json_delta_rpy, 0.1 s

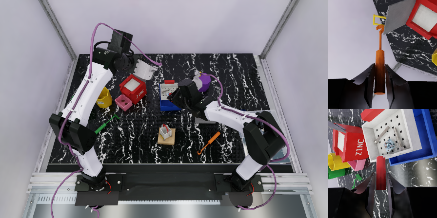R 362 -11 135, 72 36 -59, -18 -72 -67, 14. L 446 171 307, 63 -22 -74, -66 36 -66, 16. Camera -176 11 952, 51 1 -86, 0 -100 -1

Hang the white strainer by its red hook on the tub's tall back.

{"right": {"position": {"x": 0.2, "y": 0.6, "z": -2.5}, "rotation": {"roll": -0.1, "pitch": 0.3, "yaw": -0.1}, "grip": 0.00}, "left": {"grip": 0.00}}
